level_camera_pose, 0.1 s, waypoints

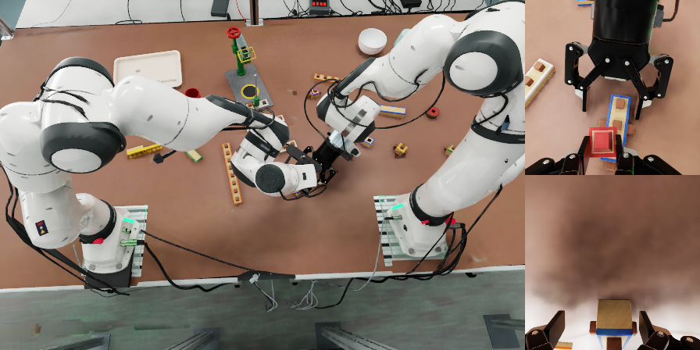R 154 1017 417, -54 70 -46, 65 0 -76, 81. L 113 943 383, 31 88 35, 77 -1 -64, 31. Camera 1030, -1 92 39, 100 1 0
R539754354446570454565500424081 L528736346531588535577499436031

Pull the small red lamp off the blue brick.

R544739356446571455565500424080 L517736343524589539586499450001
